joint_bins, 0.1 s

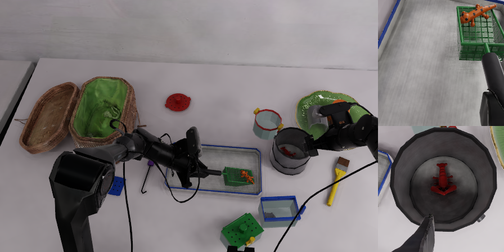R joints -4 91 -64 19 41 -34, 388 -272 144, 46 18 -87, 34 -94 -1, 98. L joints -14 105 -57 -68 47 113, 319 49 76, 9 -73 -68, -99 -16 5, 14. Camera -217 56 957, 62 4 -78, 6 -100 0

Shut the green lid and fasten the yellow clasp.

128 128 128 128 128 128 254 128 126 131 127 127 129 0
